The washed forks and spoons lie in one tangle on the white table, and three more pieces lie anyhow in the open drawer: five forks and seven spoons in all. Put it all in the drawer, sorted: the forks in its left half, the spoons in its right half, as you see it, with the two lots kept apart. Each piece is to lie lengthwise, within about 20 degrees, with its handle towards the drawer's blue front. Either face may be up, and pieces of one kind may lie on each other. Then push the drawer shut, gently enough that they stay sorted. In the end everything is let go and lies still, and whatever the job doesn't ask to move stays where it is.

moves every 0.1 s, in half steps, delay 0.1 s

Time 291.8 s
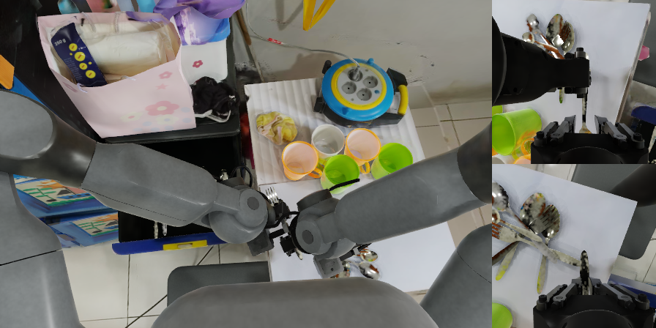C569 R528735294495599510409500460013e578579293 L523731307538591515415541468031e422616309

L506510506
L506510504
L506510502
L502508502e498518502
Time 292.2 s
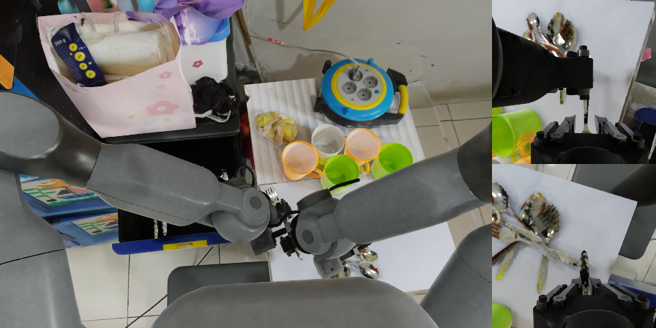C569 R528735294495599510409500460013e578579293 L525732307538591515415541468031e422619310

L500504502e494516502
hold
hold
hold
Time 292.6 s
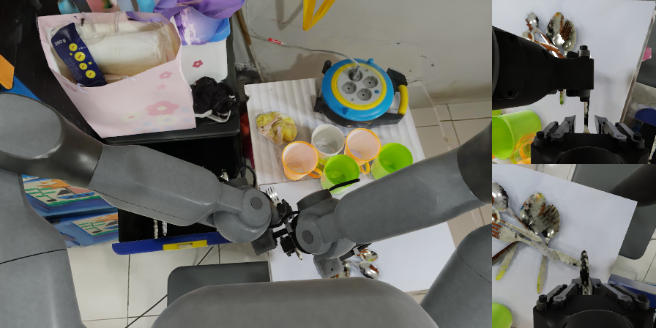C569 R528735294495599510409500460013e578579293 L525733307538591515415541467031e422620310

hold
L498500500500500500468
L498500500500500500468
L500500500500500500480
L502500500500500500493
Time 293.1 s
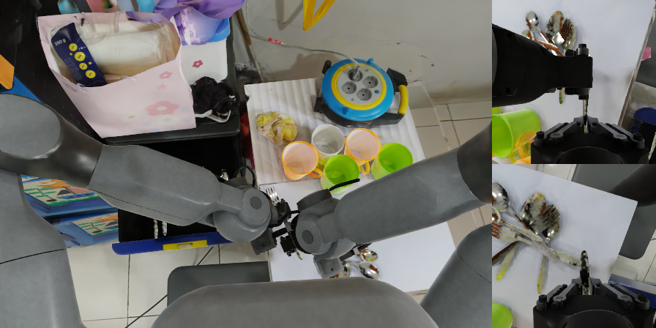C569 R528735294496599510409500460013e578579293 L524733308538591515415540467007e422620310

L502500498500500500493
L502500500500500500493
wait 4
R500500500500500500514
R500500500500500500512
R500500500500500500510
hold
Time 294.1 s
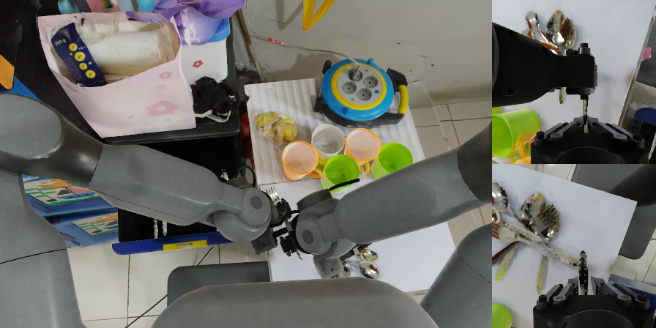C569 R528735294495599510409500460024e578579293 L525733308538591515415540467007e422620310

hold
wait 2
R502488500
R502476498
R500468502
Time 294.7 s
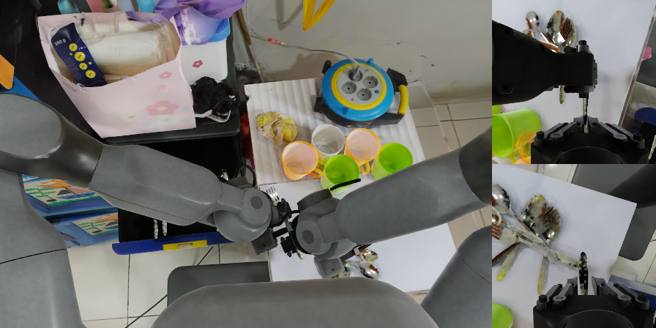C569 R528733294496600509409500460024e579578291 L525733308538591515415540467007e422621310

R498468502
R498476504 Le490516500
R508490502500510500500 L488500497e478516497
R518500499498518500500 L474500495
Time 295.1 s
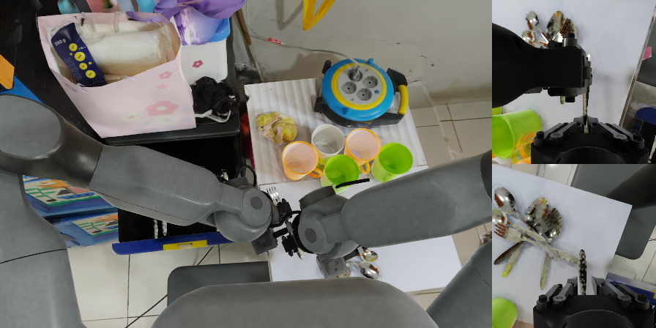C569 R529729294496599509408500462024e582575286 L524733308538591515415541467007e420622310

R524502497498520500500 L468502495
R522502497498518500500 L472502497
R522502497498518500500 L474502501
R524504499496520500500 L472502503
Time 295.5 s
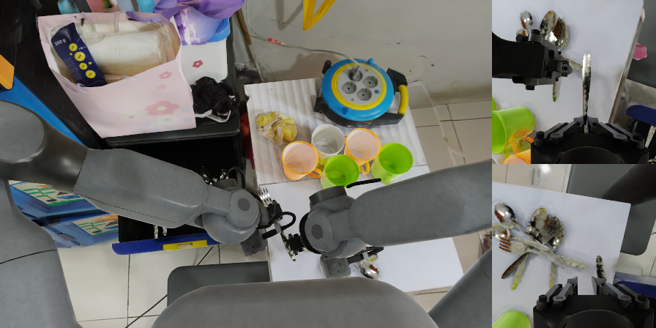C569 R534729293497600508403499476024e585575284 L518733307538591515415541467007e414622308

R526504497496520498500 L466504504
R520502501498516498500 L474504503
R518502501500518500500 L476506507500502502493
R522502501498520500500 L474506511
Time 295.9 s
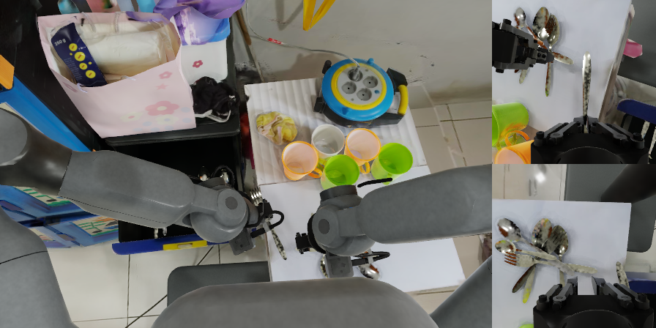C569 R538730292499600506401500489024e588575283 L514733308538591514414540468007e410621306

R526504497496520498500 L469506515502502502493e473500487
R520502501498518498500 L475506513
R520502501500518500500 L476508511498502502493
R524502501500520500500 L477508513
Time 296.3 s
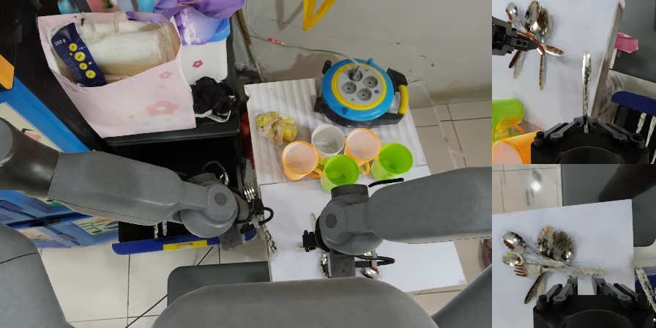C569 R541730292500600505400500500024e590576282 L510734310538592513413540470007e406620304

R526504495498522498500 L473508525502500504493
R520502497498516498500 L477508519
R520502497498516500500 L477508519500502502493
R524504499498520498500e526508489 L475508521500502502493
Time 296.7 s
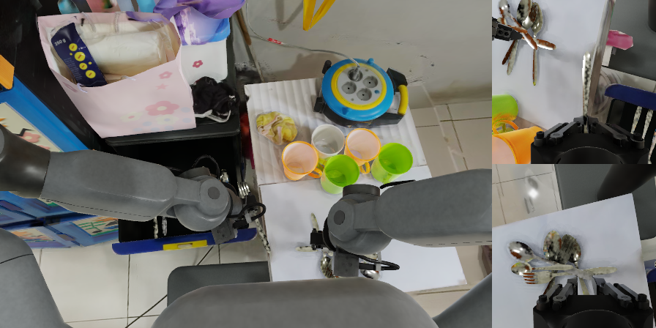C569 R546731291502600503401501513024e594577280 L506735313537592513412539472007e404620303

R526504499498522498500 L473508527500502504493
R518504501498518500500 L479508519
R520502501500518498500 L477508523
R522502501500520498500 L475508521500502502493
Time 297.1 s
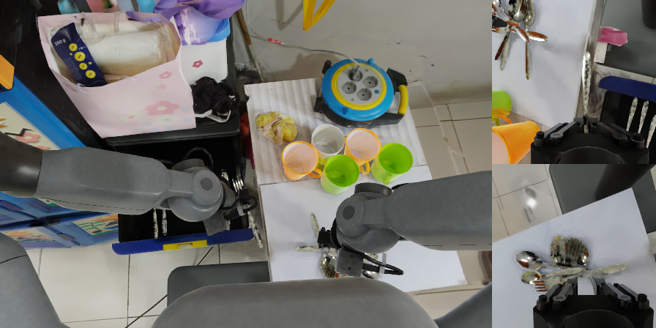C569 R550732290503600501404503526024e597578278 L502737316536593512411538473007e402619301

R524504497498520498500 L475508525
R520504499498516498500 L479506521502500502493
R518502501500516498500 L479506519502502504493
R520502501500516498500 L477508521
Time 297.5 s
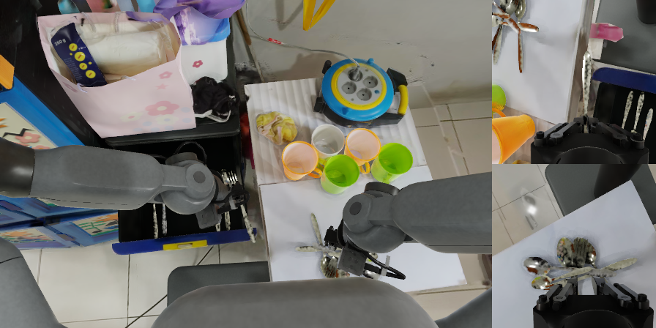C569 R554732289505600500408505538024e600579276 L498738320535593512410537476007e400619300

R520502499500516498500 L473508525500502502493
R520502501500518498500e525512485 L471510523
R516502499498514500500e525514487 L477508523500500502493
R512504501500512500500 L477508521500502504493
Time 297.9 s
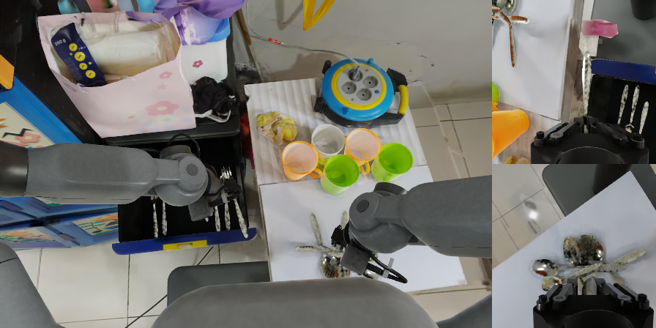C569 R558733289506600498412506548024e603580274 L494740324534593511409536478007e398618299

R514502501500512498500 L475506523
R514502499500512498500 L473508523502500504493
R514502501500512500500e521512487 L473508523502502502493
R514502499500512500500e525516487 L475508521
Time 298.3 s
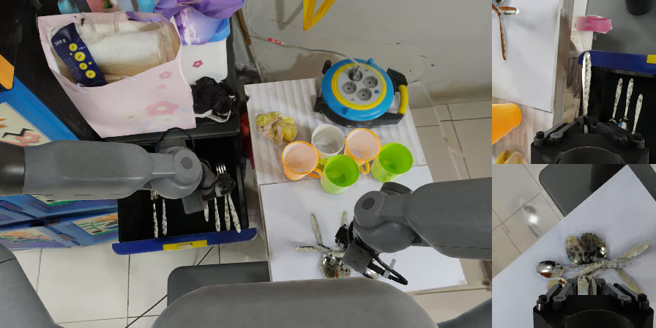C569 R561733288507600497417507555024e605581272 L489741327534594511408535480007e397618298

R512502501500510500500 L473508525500500504493
R510502502500510498500 L477508521
R508502502500508498500 L483504515
R506502502500506500500e520514491 L483506513500502502493
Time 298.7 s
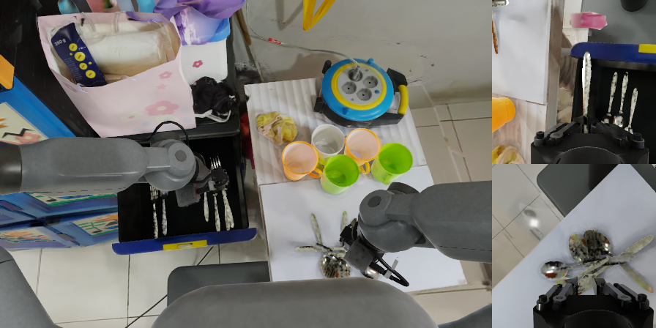C569 R563733288508600496420508559024e608583271 L486742330532594510408534481007e396618298

R508502502500506500500e523518487 L483506515
R506502504500506500500 L481506519
R508502502500506500500 L483504515500500502493
R508502502500506500500 L485504513
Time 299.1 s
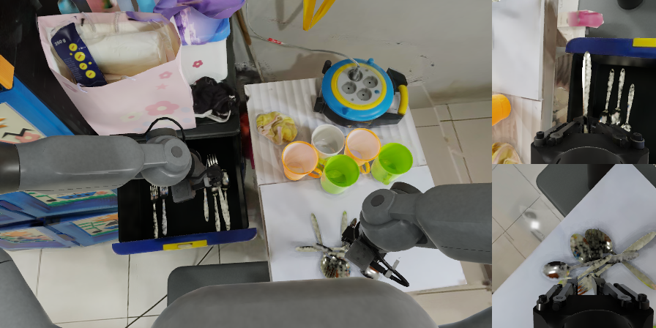C569 R564734288508600496422509562024e611585269 L484743333532594510407533482007e396618297

R508500502500506500500 L485504513500502502493
R506500504500506498500e520516489 L485504513
R506502502500506498500e522520491 L487504513
R500502504 L488504511
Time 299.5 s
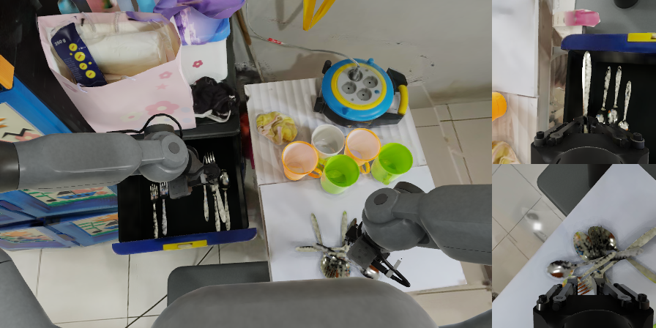C569 R565734287508600495424510565024e612586268 L482744334531594509407533483007e395618297

R504502502502504500500 L488504509
R506500502 L486504509
R504500500500504500500 L486504509500502502493
R504502500e518516489 L486504509
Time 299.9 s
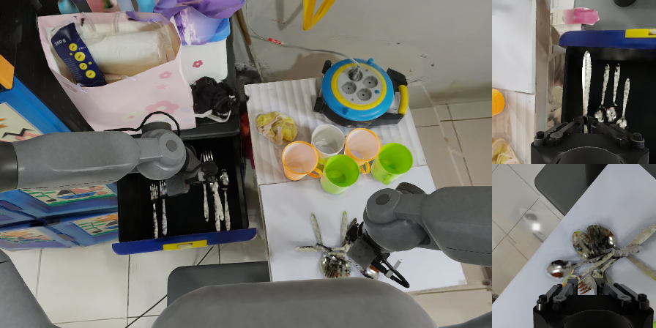C569 R566734288509600496426509566024e614587267 L481744335531595509407532484007e395618297

R504502500500504500500e522520489 L488504511
R502502504500506502500 L488504511
R502500506 L486504509
R506500504500504500500 L486506507
